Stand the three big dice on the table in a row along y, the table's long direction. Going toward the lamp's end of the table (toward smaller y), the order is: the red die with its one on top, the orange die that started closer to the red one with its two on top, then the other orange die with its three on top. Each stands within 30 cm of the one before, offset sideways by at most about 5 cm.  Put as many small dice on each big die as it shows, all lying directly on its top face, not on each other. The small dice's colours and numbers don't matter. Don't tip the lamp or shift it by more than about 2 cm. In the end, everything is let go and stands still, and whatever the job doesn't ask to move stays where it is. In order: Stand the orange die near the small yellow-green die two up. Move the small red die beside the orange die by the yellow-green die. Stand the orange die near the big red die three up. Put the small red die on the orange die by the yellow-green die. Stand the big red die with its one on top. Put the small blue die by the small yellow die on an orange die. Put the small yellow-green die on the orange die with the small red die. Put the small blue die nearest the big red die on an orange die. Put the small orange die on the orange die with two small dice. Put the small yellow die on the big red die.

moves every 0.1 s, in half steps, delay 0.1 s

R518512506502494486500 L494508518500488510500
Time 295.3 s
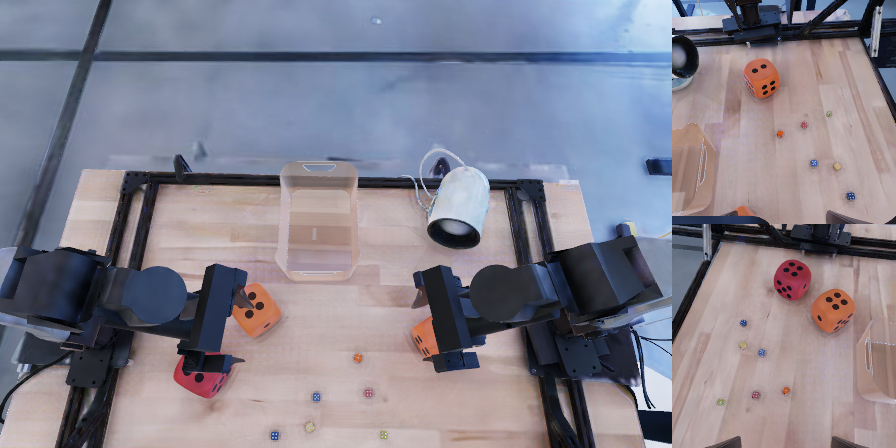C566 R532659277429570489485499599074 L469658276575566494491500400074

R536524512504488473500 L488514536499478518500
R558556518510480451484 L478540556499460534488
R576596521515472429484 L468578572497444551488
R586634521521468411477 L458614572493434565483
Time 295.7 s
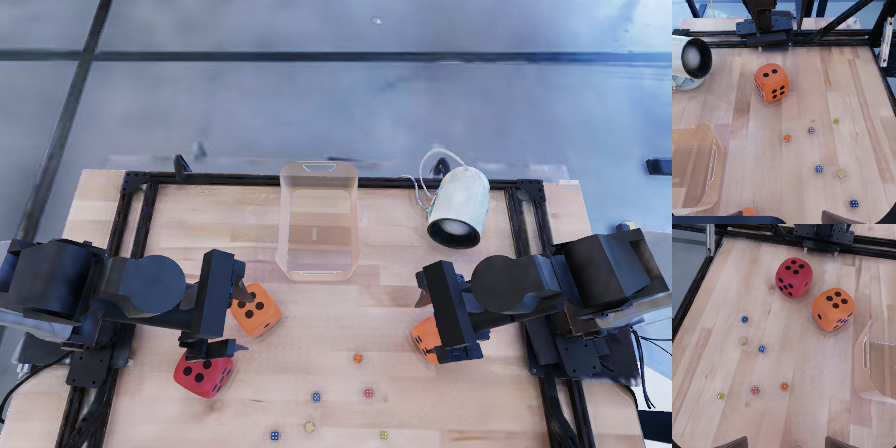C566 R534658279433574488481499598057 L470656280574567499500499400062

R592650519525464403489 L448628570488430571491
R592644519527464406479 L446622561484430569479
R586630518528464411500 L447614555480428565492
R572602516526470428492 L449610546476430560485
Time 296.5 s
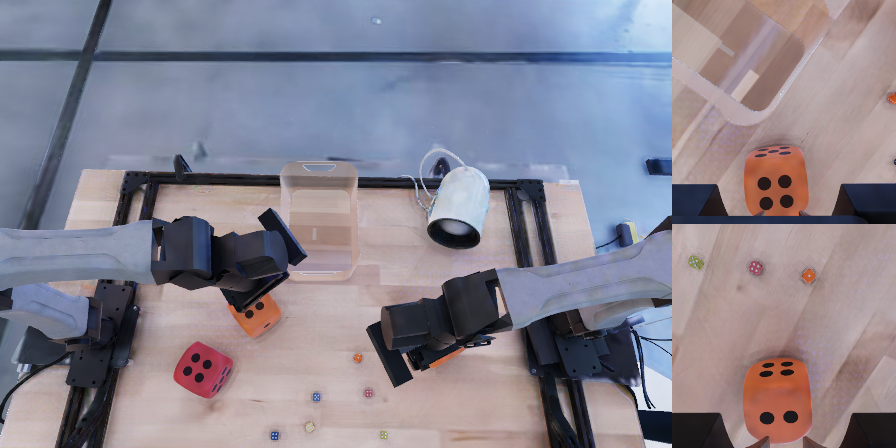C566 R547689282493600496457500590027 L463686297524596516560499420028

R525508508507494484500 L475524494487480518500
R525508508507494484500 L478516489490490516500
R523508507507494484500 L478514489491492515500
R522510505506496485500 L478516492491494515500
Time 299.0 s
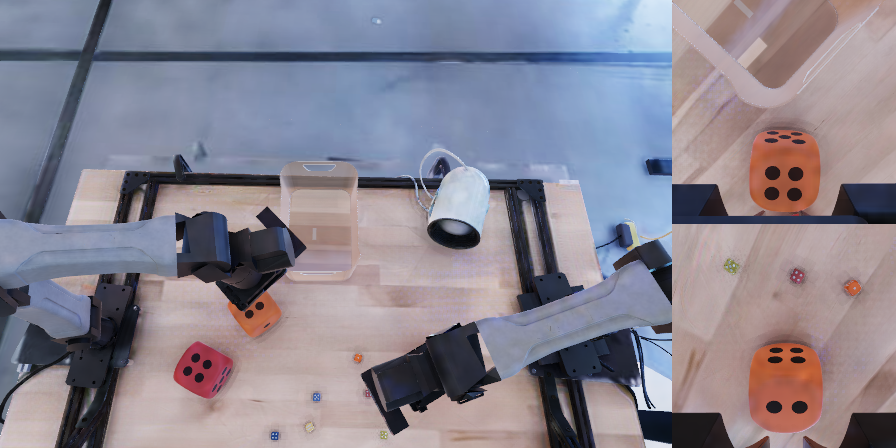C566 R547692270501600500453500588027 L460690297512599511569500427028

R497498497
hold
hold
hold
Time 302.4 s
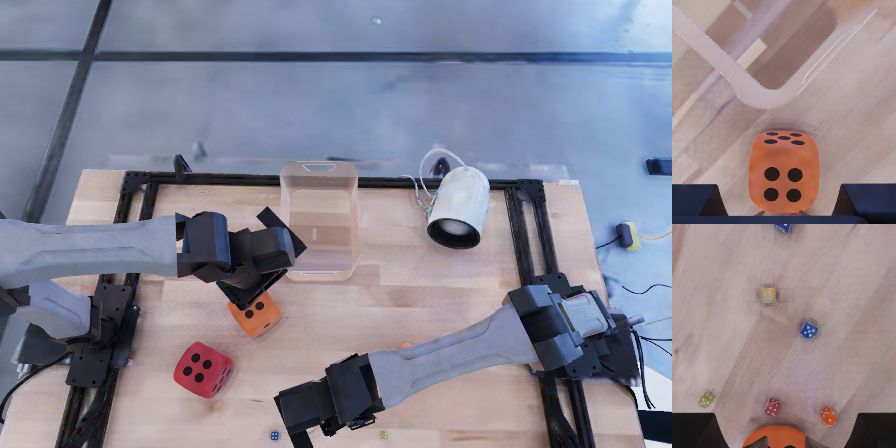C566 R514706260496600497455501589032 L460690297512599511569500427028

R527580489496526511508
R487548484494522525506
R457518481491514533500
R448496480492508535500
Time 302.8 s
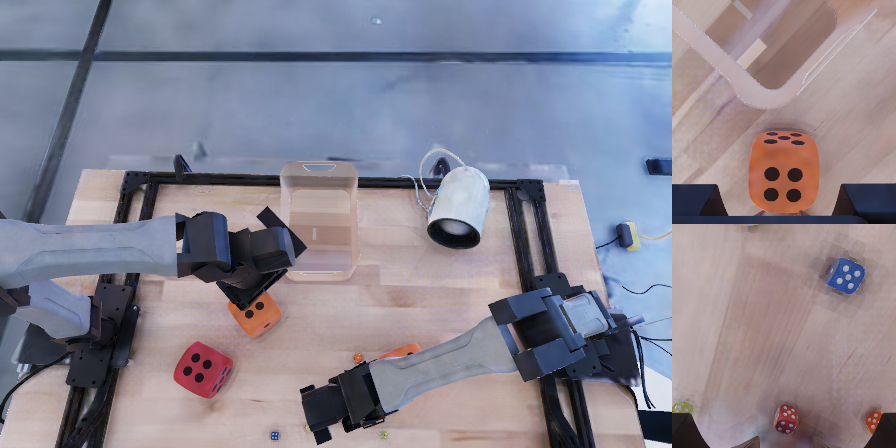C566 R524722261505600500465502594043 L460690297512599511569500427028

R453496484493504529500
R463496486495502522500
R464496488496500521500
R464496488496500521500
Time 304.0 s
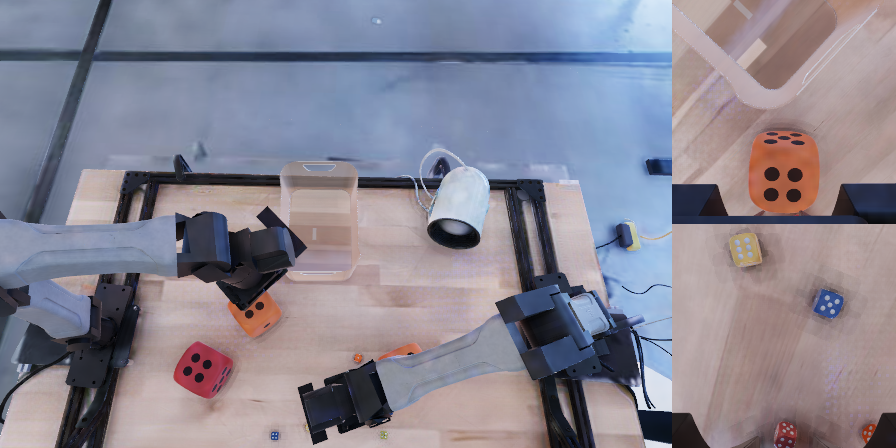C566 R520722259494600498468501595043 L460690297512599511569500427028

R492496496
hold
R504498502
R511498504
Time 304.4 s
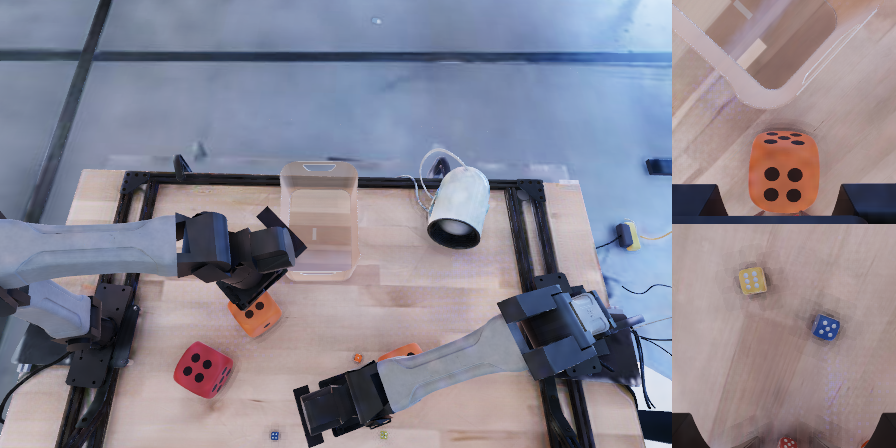C566 R517722258489599496468500595043 L460690297512599511569500427028

R512498506
R512498506
R512498506
R511498504
R511498504
R511498504
R519498508
R526498510
R522498508
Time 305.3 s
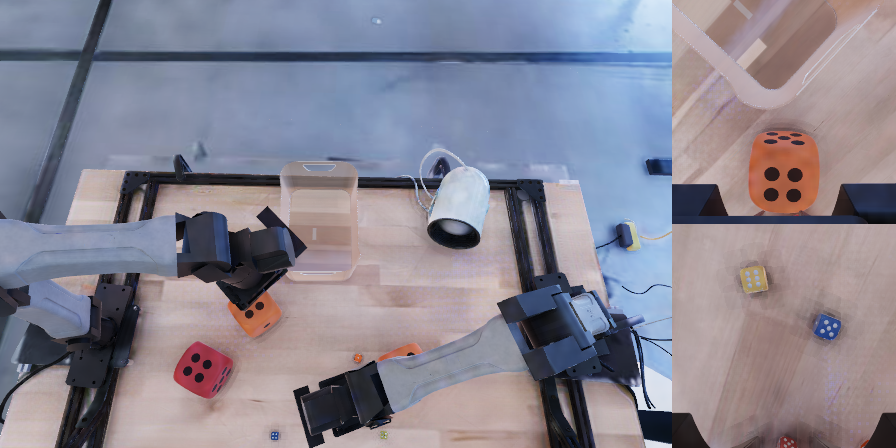C566 R518722258490599496467500594043 L460690297512599511569500427028

R517498505
R507498502499502498464
R507498502499502498464
R507498502500502500478
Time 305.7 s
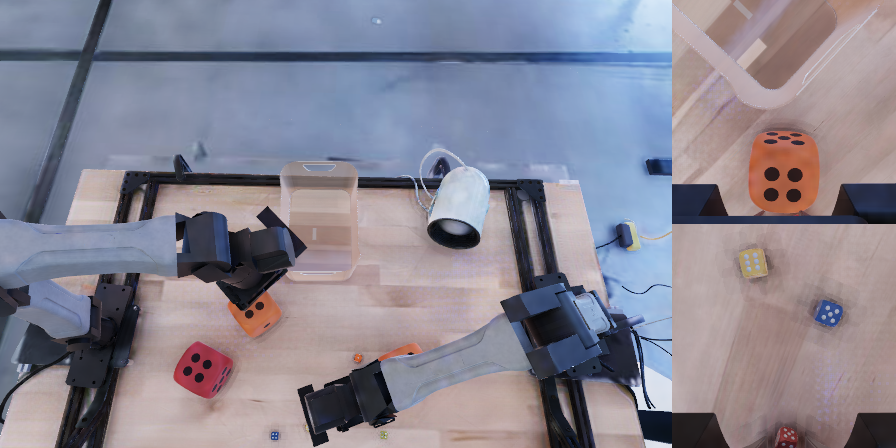C566 R519722259491600497467500594022 L460690297512599511569500427028

R507498502500502500494
R504500502500502500495
R500500500500502500495
R497498500
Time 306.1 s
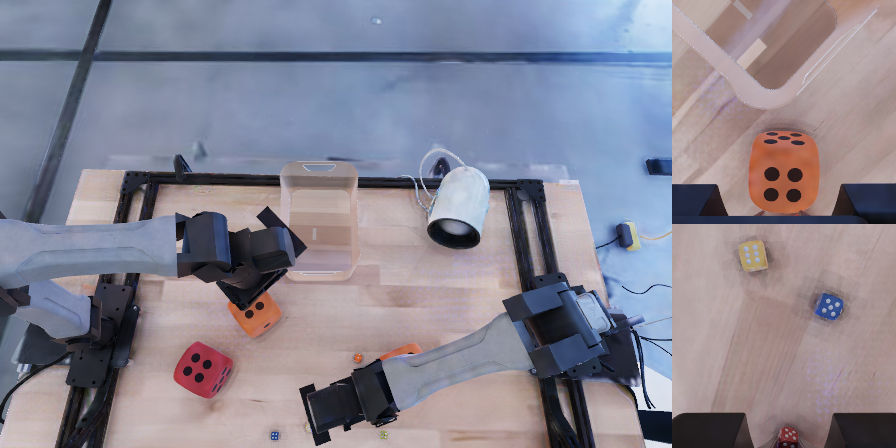C566 R520722259491600497467500594013 L460690297512599511569500427028

R498498501
R500472500
R500448500
R501424502
R496406501498504501490
R502384506498506504490
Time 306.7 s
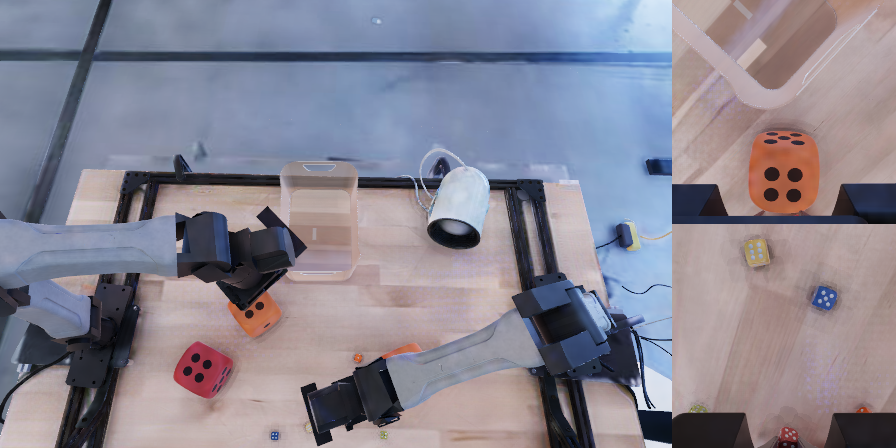C566 R521716259492600497467500594013 L460690297512599511569500427028

R514370514498508501490
R542382533499510498490
R557400549500512497490
R558460551501512494490
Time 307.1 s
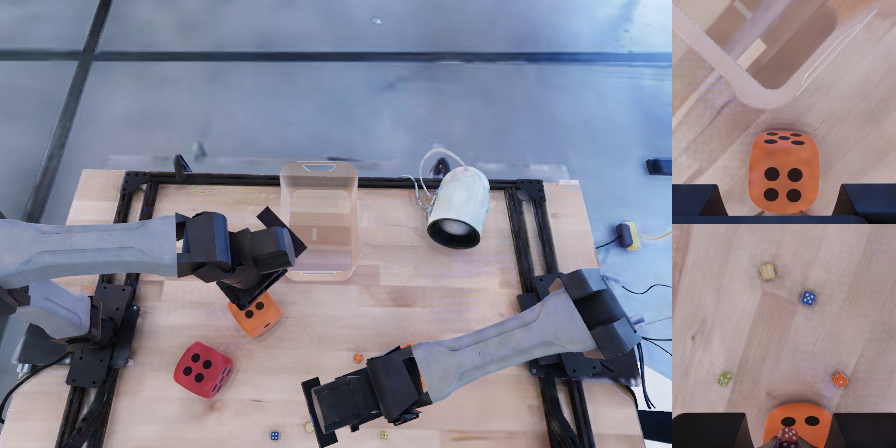C566 R522697260486599495468500595013 L460690297512599511569500427028

R555518546502512490490
R537556527503508488490
R513564510502506490490
R486544501
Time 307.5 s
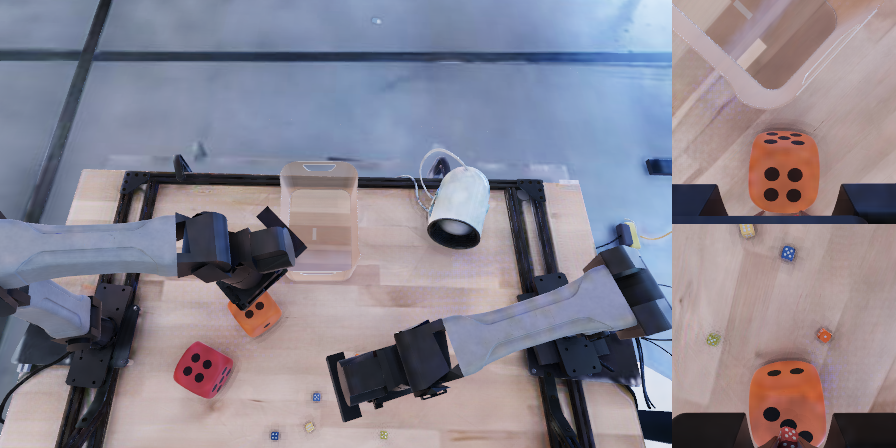C566 R532695267491600497472500596013 L460690297512599511569500427028

R475536497498504507490
R478532498498504504490
R483530501
R482524499
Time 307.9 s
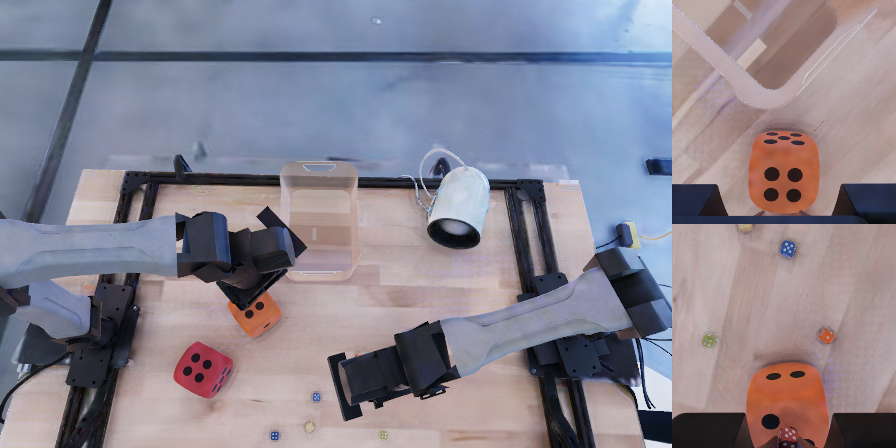C566 R532697267490599497472500596013 L460690297512599511569500427028

R484524500
R484522500
R486522501
R488522502
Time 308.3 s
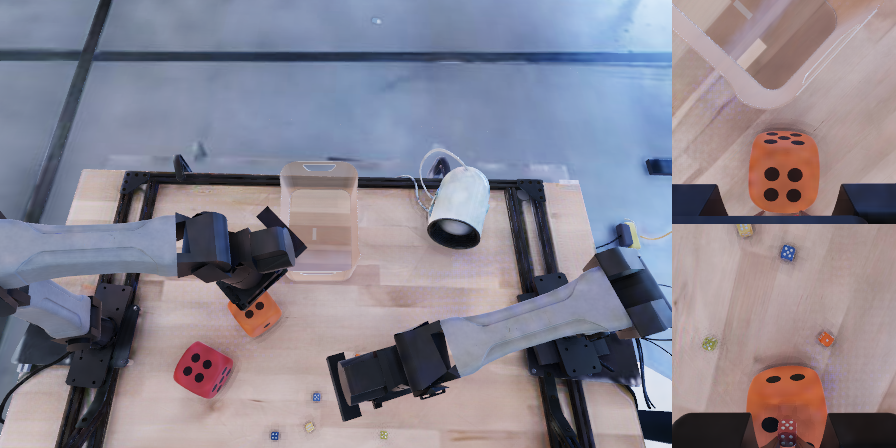C566 R531697267489599497472500596010 L460690297512599511569500427028

R493520501
R497516500500502497505
R499508498
hold
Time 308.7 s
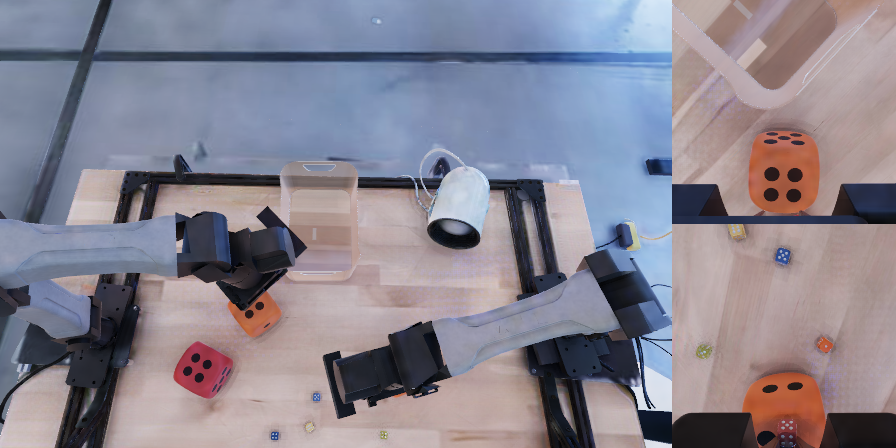C566 R530700267489599497474500597010 L460690297512599511569500427028

hold
hold
R500500500500500500514 L513534510502502499500
R500500500500500500514 L528566522502504499500
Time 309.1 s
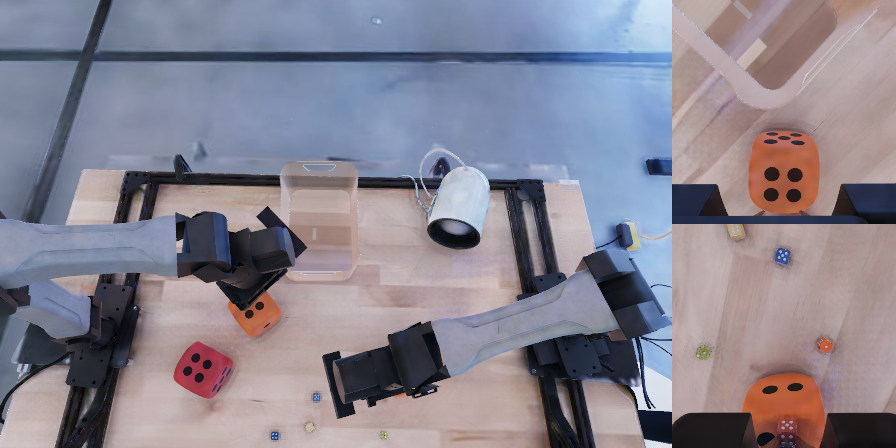C566 R530700267489599497474500597012 L460690297513599511569500427028

R500486500500500500510 L529588523
R500472500 L518596519
R500442500 L508568509
R502414499 L508540504
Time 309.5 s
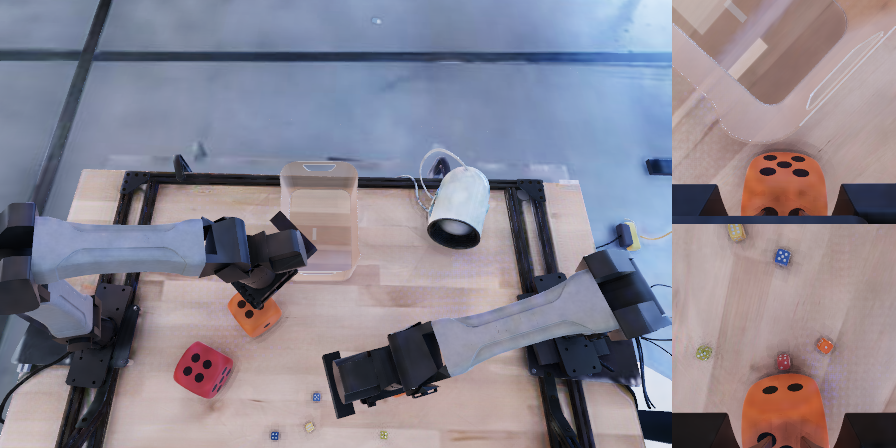C566 R529699267489599497474500597023 L463701300511599512568501427028

R528412490499490506500 L513520487502508496500
R561426480498480510500 L513520472502512499500
R611444462494466518500 L519520441500522500500
R635448441488454530500 L526518415500530500500
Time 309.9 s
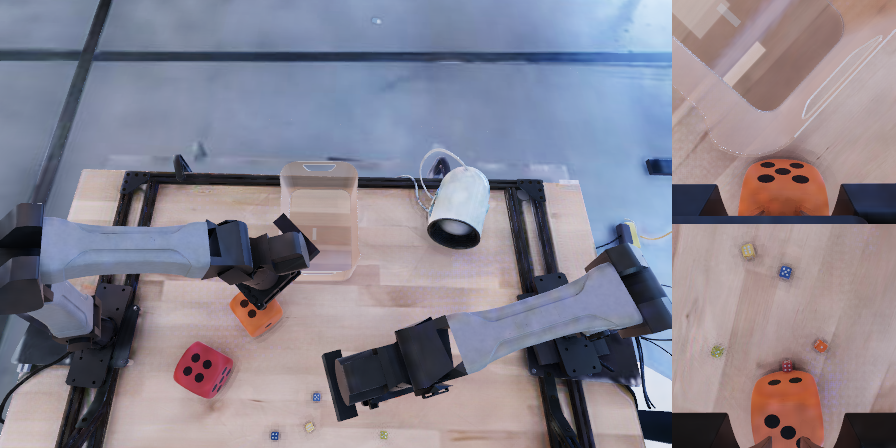C566 R531691266485599495472500596023 L465703299513598513567501426028

R634454424481446541500 L536518394498536501500
R615458416473446550500 L539520382494536502500
R602468413468446549505 L537520386493534503500
R602474410466448548505 L528518388494532505500
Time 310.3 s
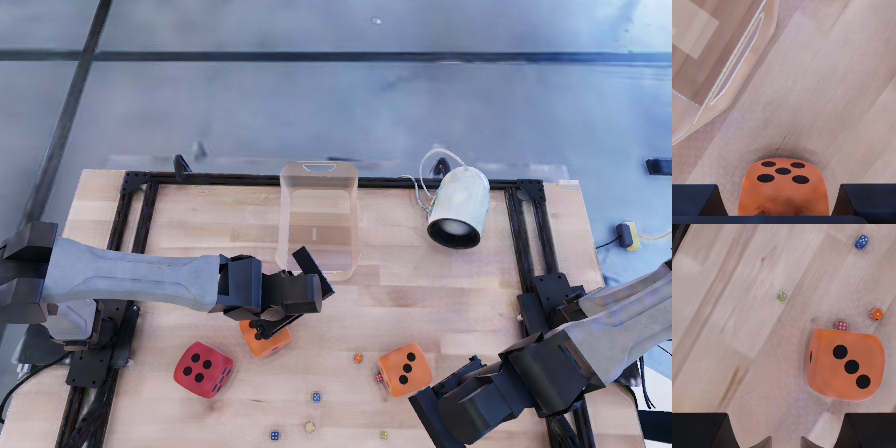C566 R556687256474595484448500586024 L471703287517598513553502415028

R581476422469456538500 L522518387493534508500
R562478437471468531500 L517518387493534508500
R526480462479484522500 L498520424495524509500
R507484479486494514500 L481520464494514512500
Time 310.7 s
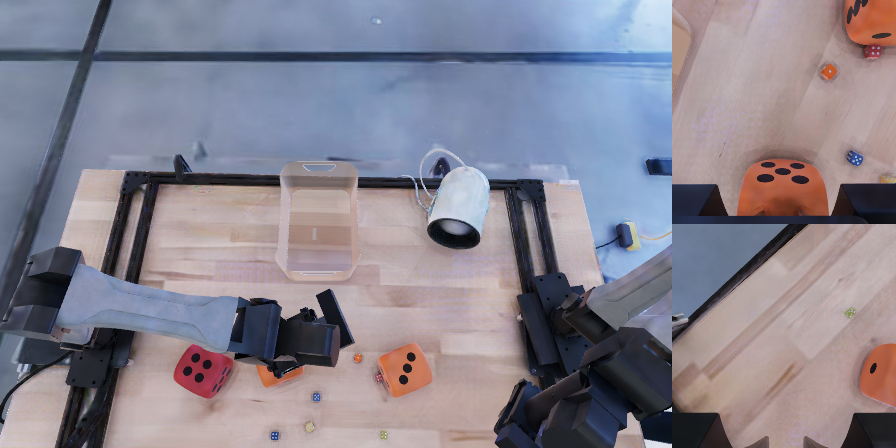C566 R571686246465587465429500571028 L479703272521597510538501407028

R500486487492498509500 L492518493494506512500
R499488493495498507500 L510516502494506512500
R502490496497498505500 L529516507496504511500
R503490497497498505500 L538518513495504509500
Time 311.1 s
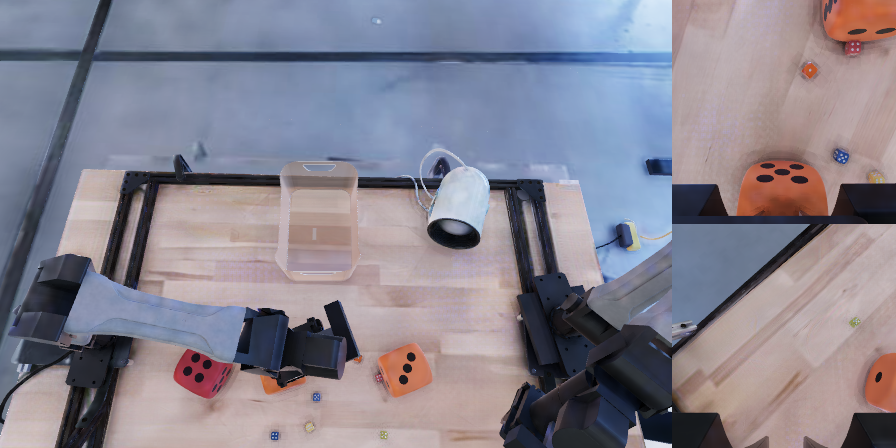C566 R571685244463585461428501570028 L481703270520598508535501406028

R503490497497498505500 L540526514496504508500
R502492499 L533534512496504511500
R500498503 L524540511497504512500
L522546511497504515500
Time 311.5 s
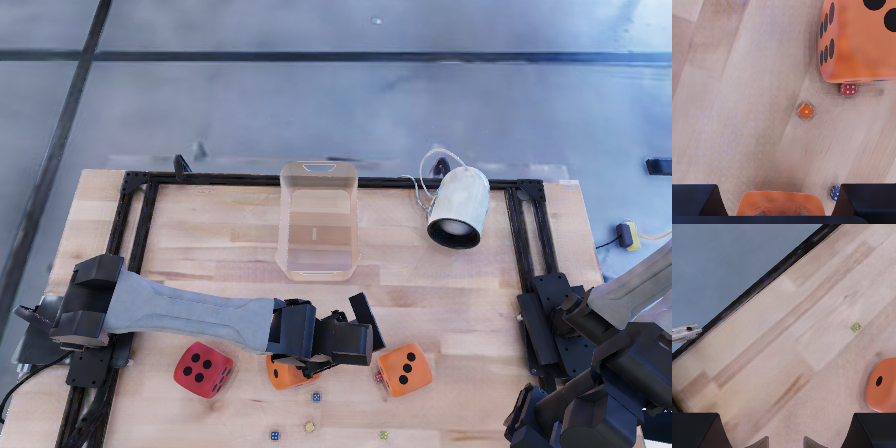C566 R571684243462583459428501569028 L492705273523597508535499406028

R500502503 L517546512497504515500
L517544512497504515500
L514528512498504514500
L516510510497504512500
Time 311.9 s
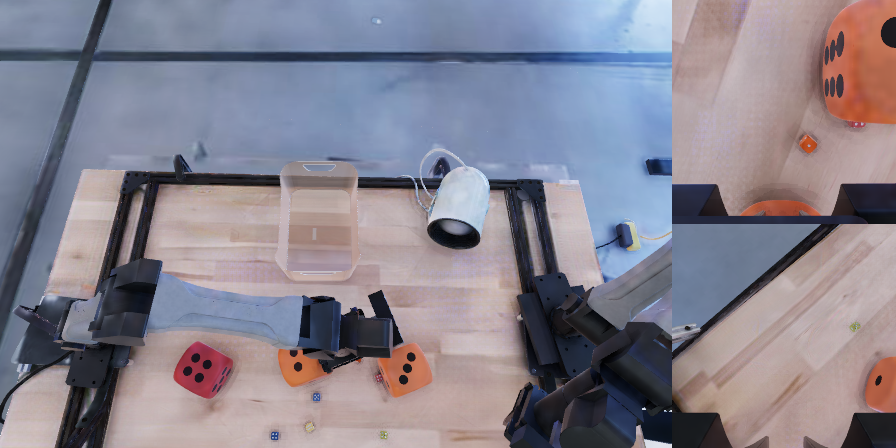C566 R571684243462583460428500569028 L499711276521598508535500406028

L516470510498504510500
L512440508498504510500
L491434505497518512500
L469444499498532517500
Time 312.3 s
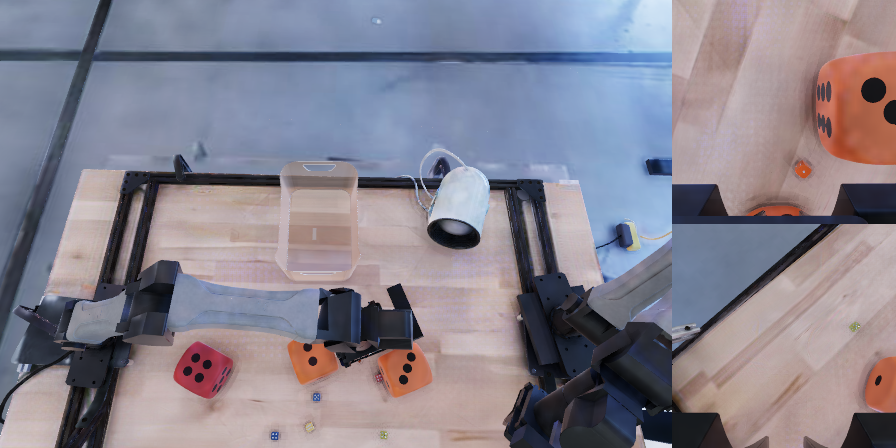C566 R571684243462583460428500569028 L508705278524597507534499406028

L434460494500554526500
L416466488503568529500
L403466485503580526500
L398452479502586522500
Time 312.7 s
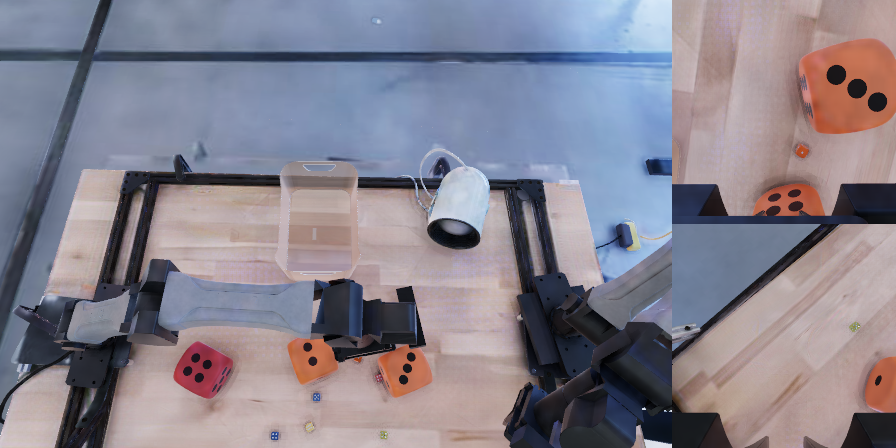C566 R571684243462583460428500569028 L504698279520598504512501401028

L392442474501590514500
L400436468499592508500
L401444466499592506500
L409456470500592503500
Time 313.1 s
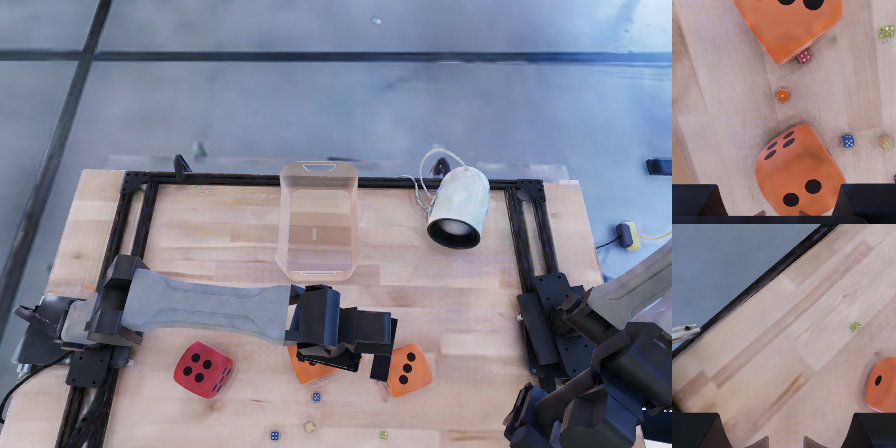C566 R571684243462583460428500569028 L489693278511599499472502404028

L409470473501592504500
L415476474500592503500
L419480473500592500500
L422482473500590497500
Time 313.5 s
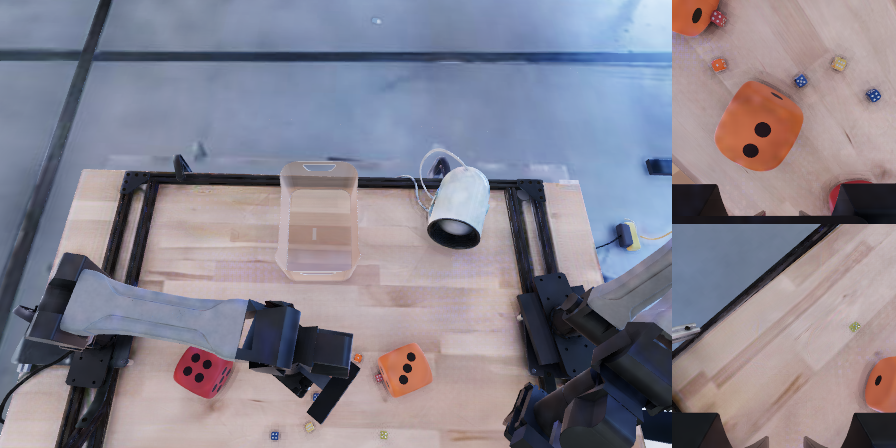C566 R571684243462583460428500569028 L474690275504600497435500424028

L420484474499590496500
L423488474499590496500
L424492476501590494500
L424498476502590496500
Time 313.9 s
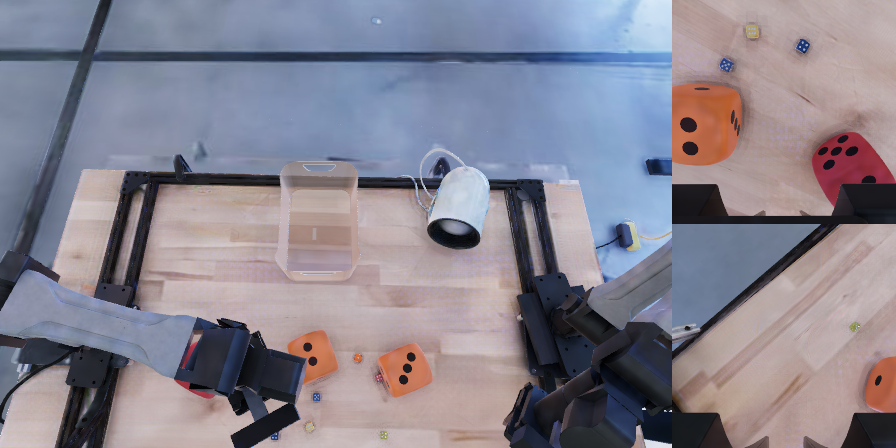C566 R571684243462583460428500569028 L461688273500600498409499458028

L423502477502590496500
L424506479503588495500
L425510483503588495500
L425514483505588493500
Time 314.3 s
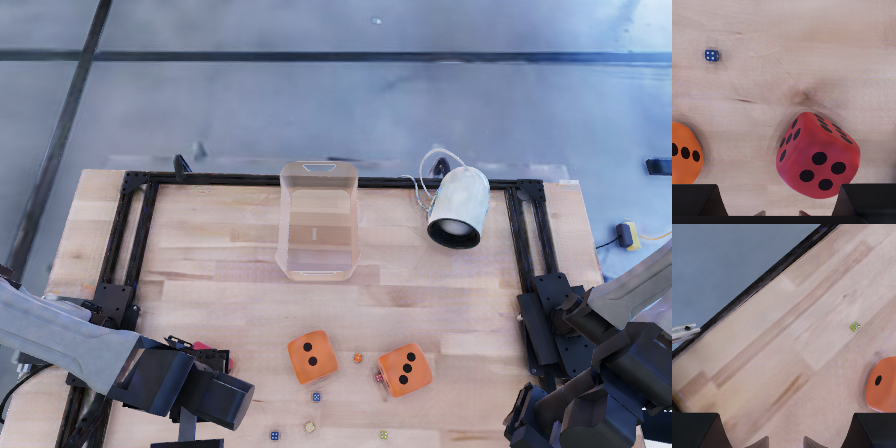C566 R571684243462583460428500569028 L447689269498600498400498500028

L442514488504574492500
L458514493504560492500
L483508498504538492500
L497506500504522492500
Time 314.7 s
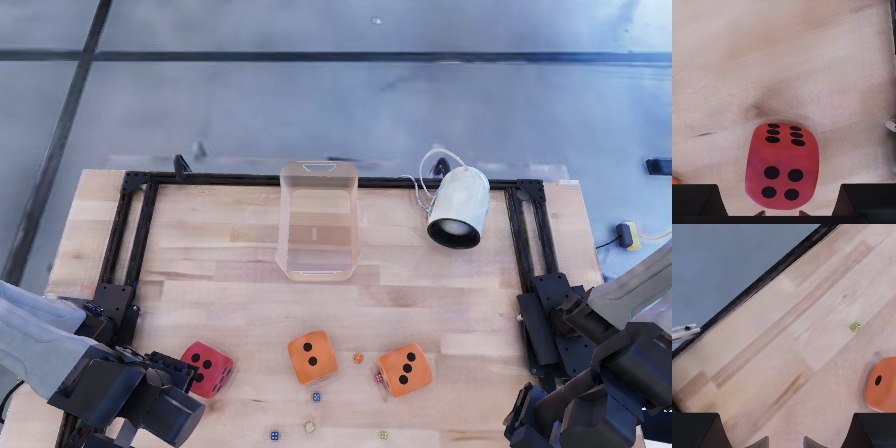C566 R571684243462583460428500569028 L437691267498600499406499534028

L501502502502514493500
L498502501502510493500
L497502503502508496500
L495502504502506496500
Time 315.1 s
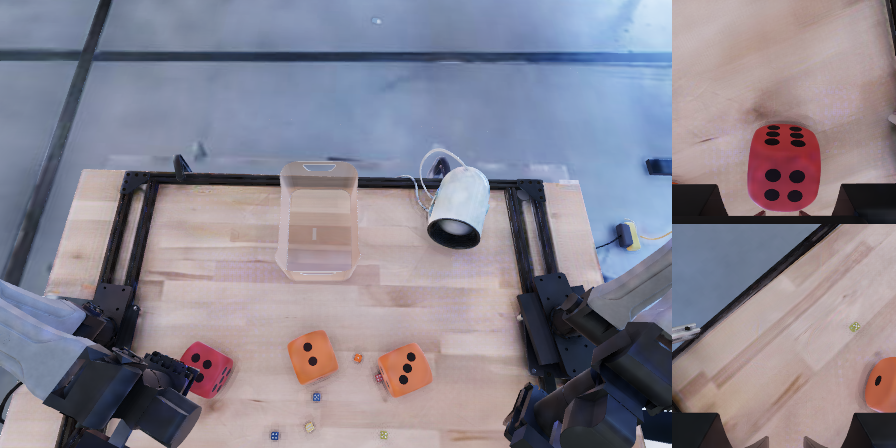C566 R571684243462583460428500569028 L438692267500600499408500539028

L495500504
hold
hold
hold
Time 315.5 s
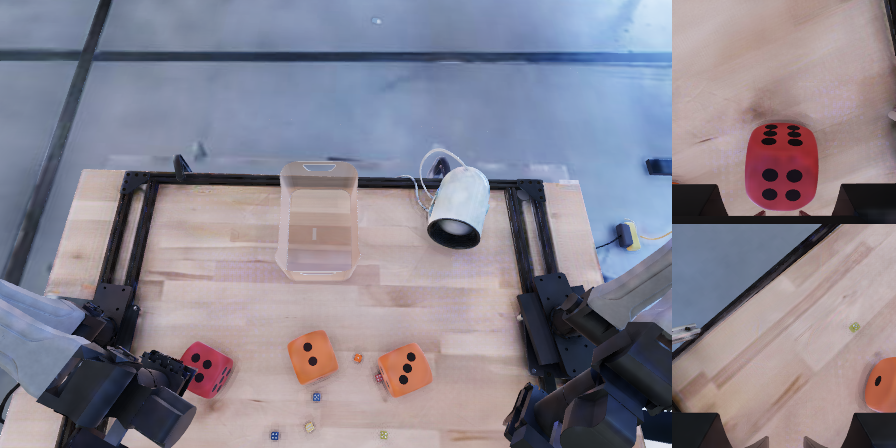C566 R571684243462583460428500569028 L437692267501600500409501541028

hold
hold
R476502514507508492500
R448504528513514487500
R409512547520522477510
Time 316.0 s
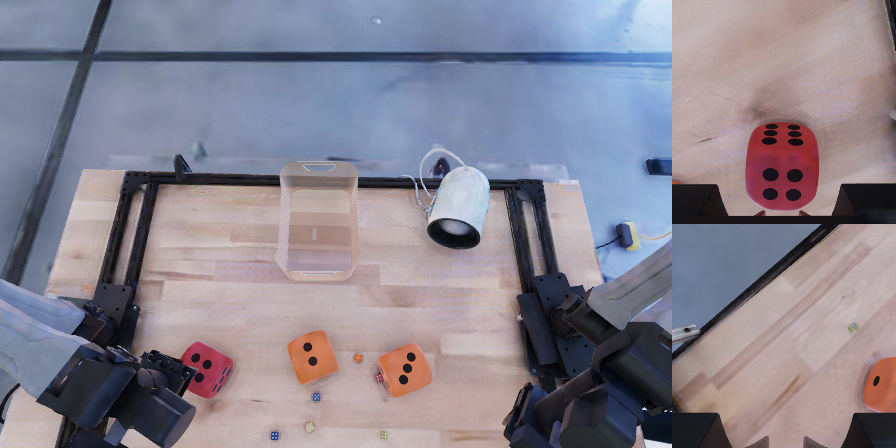C566 R569683244461583461430500571028 L438692267501600500409501541028

R391524562528526467510
R389536569529526459515
R393538568526524456508
R400542567524524453512
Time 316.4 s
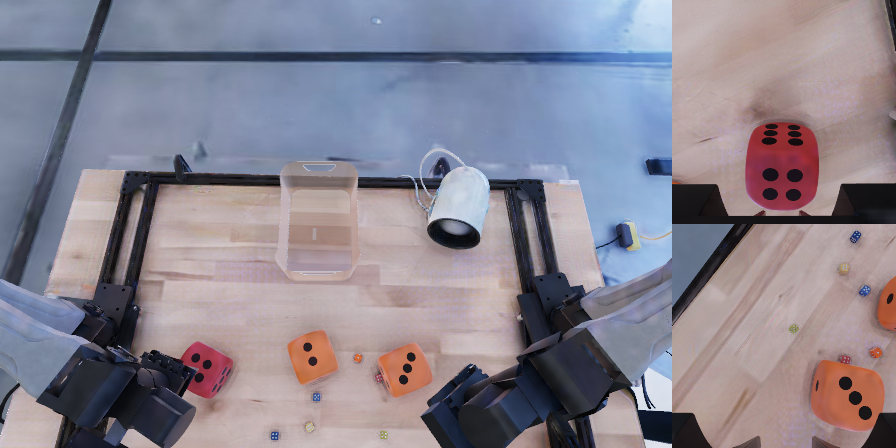C566 R547684253465592480445498584045 L437692267501600500409501541028

R403546568521524450506
R430544556518520455505
R458542547514516460500
R501532530511506468500
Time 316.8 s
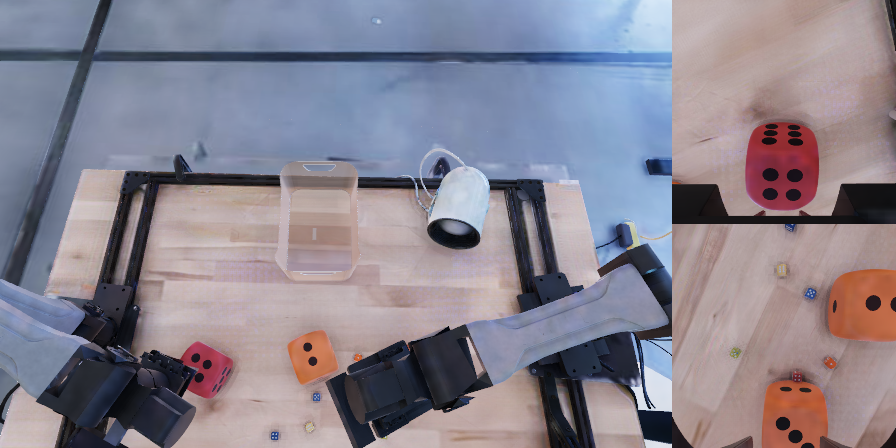C566 R526688263479598492459499591054 L437692267501600500409501541028

R519522518507502477500
R527520509505498481500
R521520507503498485500
R514520504503498488500
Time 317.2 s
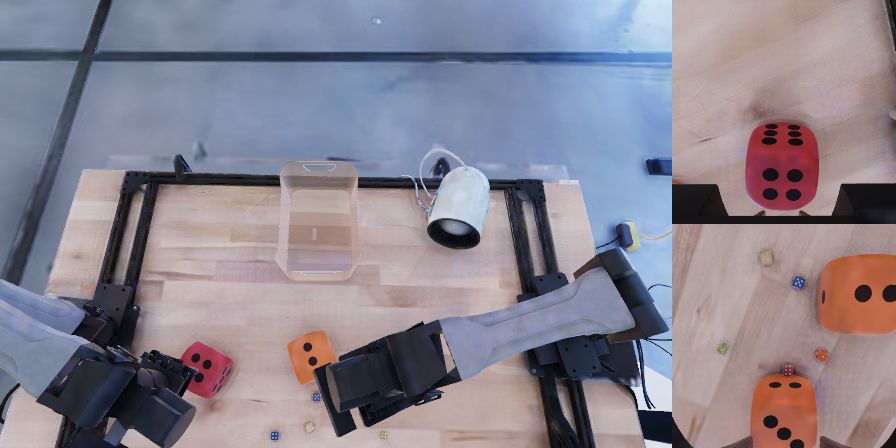C566 R526689265487599495461500592054 L437692267501600500409501541028

R510520502502498490500
R508520501501498492500
R506514501
R503508500
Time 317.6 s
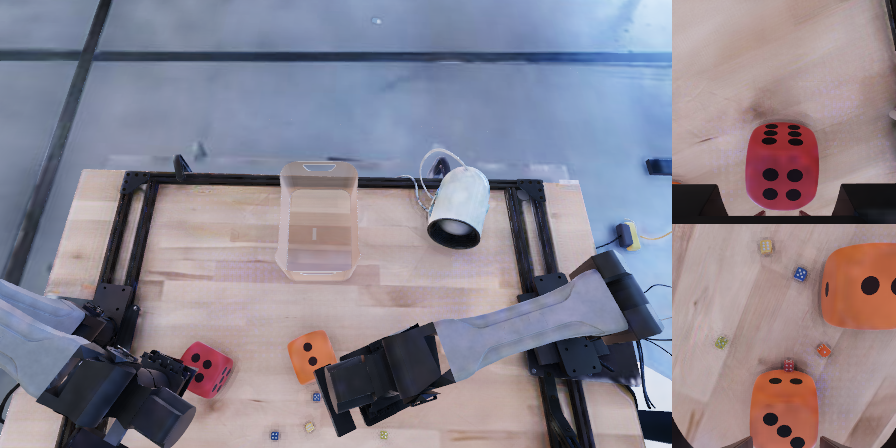C566 R527691266490599496460500592054 L437692267501600500409501541028

R503504500
R503504500
R503504500
R502504499
R503504500
R503504500
R503504500
R502504499
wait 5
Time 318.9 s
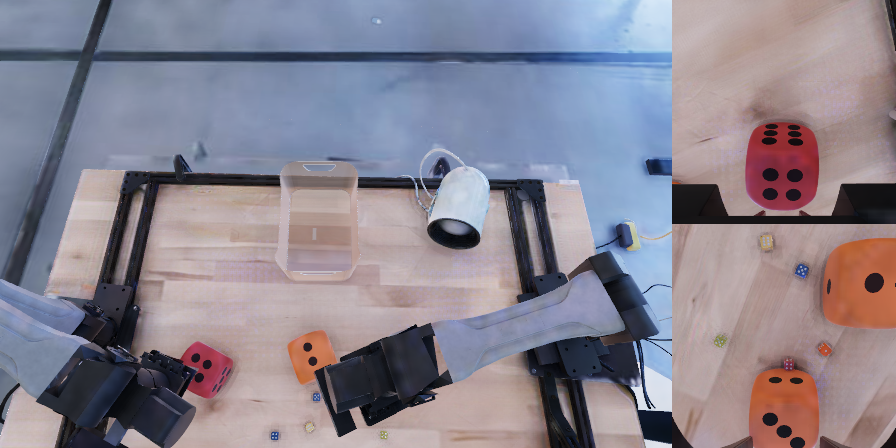C566 R527691266491600496460500592054 L437692267501600500409501541028

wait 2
R470512485
R441524471500498500500
R431542468
R441548471
R468564479499500506500
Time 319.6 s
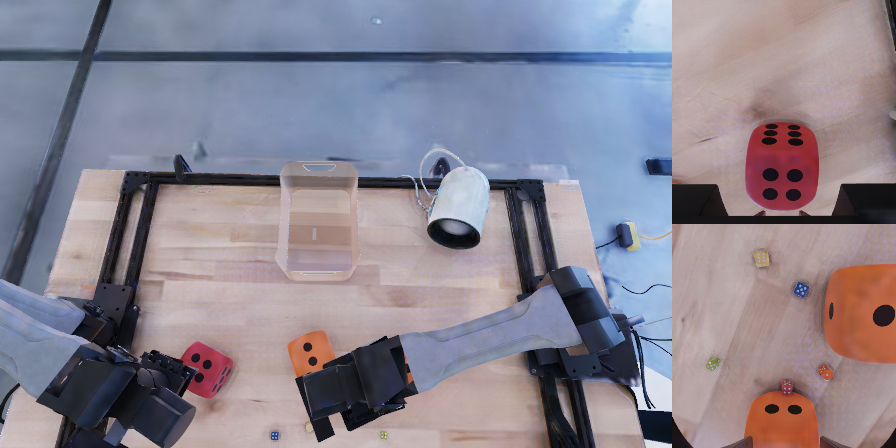C566 R521699264495600497460501592054 L437692267501600500409501541028

R471582480496500511500
R486574488496500514500
R502560496497500512500
R515528503496500514500
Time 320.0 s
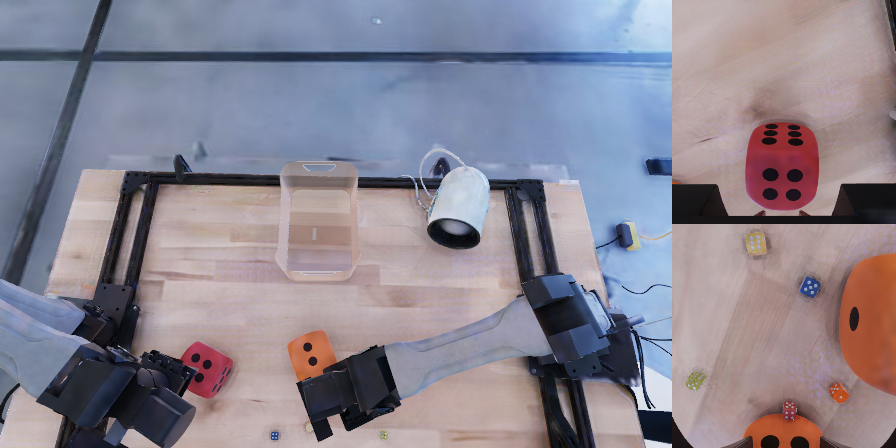C566 R523712264499600498460501591054 L437692267501600500409501541028

R520498509495500519500
R526472513495500522500
R520454515493500526500
R503452510493500529500
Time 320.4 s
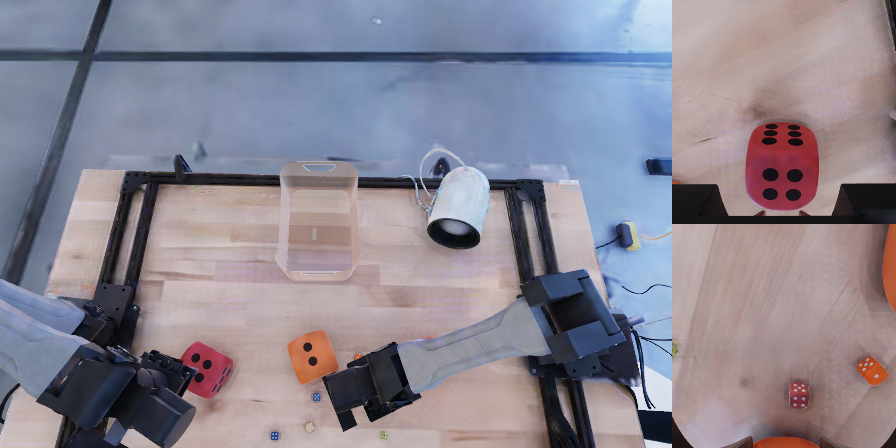C566 R535719267504600500460502591054 L437692267501600500409501541028

R495462507493498526500
R483470504493500523500
R473472498493500521500
R453470489495500519500
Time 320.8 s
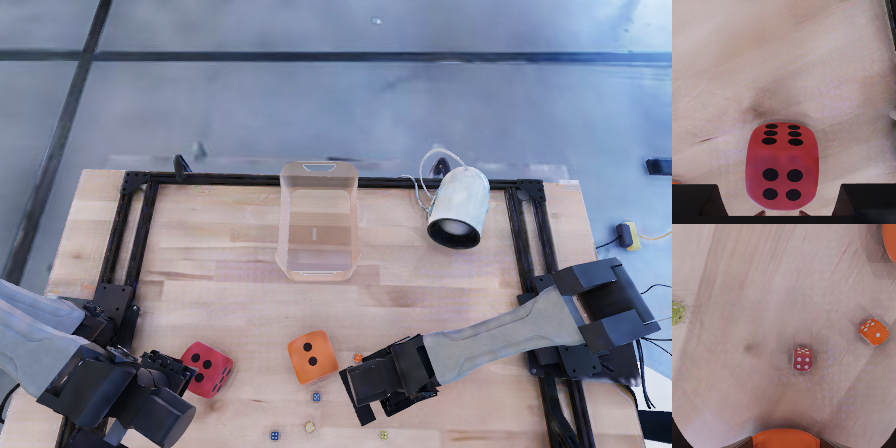C566 R540717269500600499459501591054 L437692267501600500409501541028

R437466482495500519500
R416468478490502529500
R404476477488504536500
R424506482484506538491
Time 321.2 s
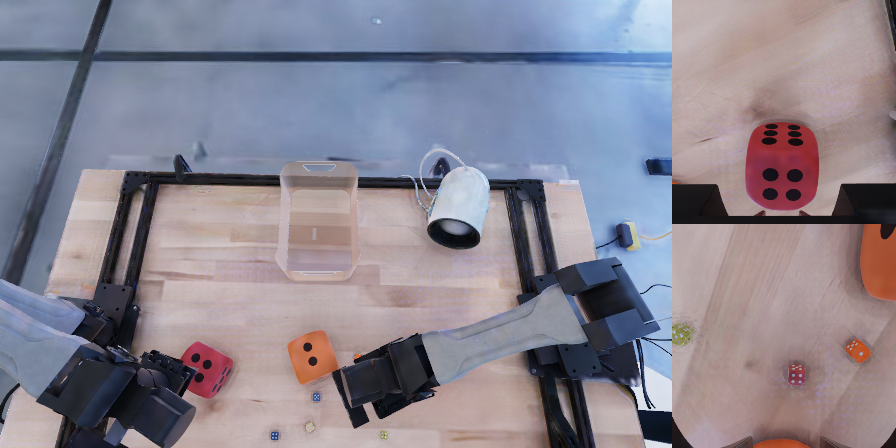C566 R534715268494600497459501591054 L437692267501600500409501541028

R433528487483508542491
R448534490486506537500
R453522489488506530500
R441498484488506530500
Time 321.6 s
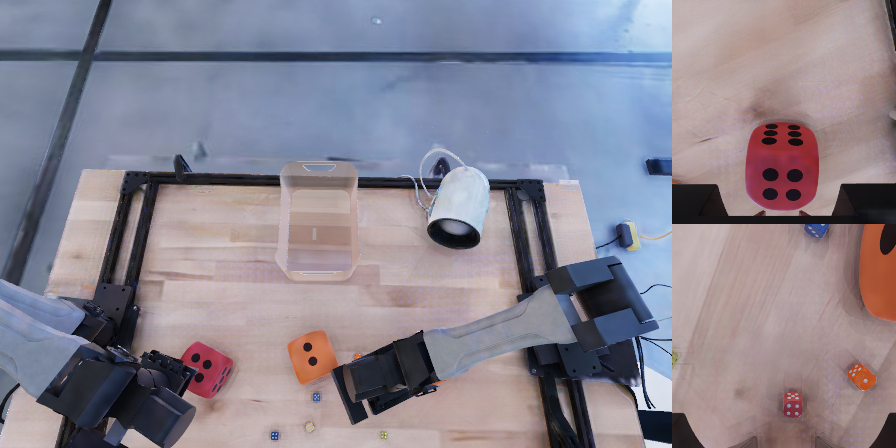C566 R532722267485599493460500592046 L437692267501600500409501541028

R439494482490504529500
R439494482490504529500
R439494482490504529500
R439494482490504529500
